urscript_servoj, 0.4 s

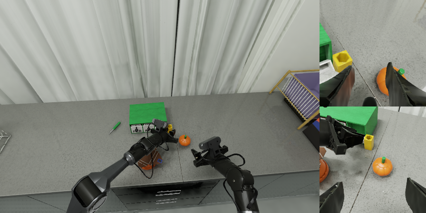R joints -7 49 -53 32 48 -35, 264 -225 218, 78 31 -54, 37 -93 1, 69. L joints -46 111 -90 9 12 -29, 417 -117 128, 65 -60 -47, -58 -79 21, 34. Camera -50 -27 854, 66 -4 -75, -7 -100 0
servoj([-0.1296, 0.8519, -0.9195, 0.5545, 0.8411, -0.6146]) # right
rq_move(79) # right
servoj([-0.8026, 1.9391, -1.5754, 0.1610, 0.2053, -0.5023]) # left
rq_move(168) # left

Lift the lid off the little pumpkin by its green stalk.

servoj([-0.1296, 0.8520, -0.9207, 0.5545, 0.8411, -0.6146]) # right
rq_move(80) # right
servoj([-0.8688, 2.0235, -1.7487, 0.0866, 0.3756, -0.2586]) # left
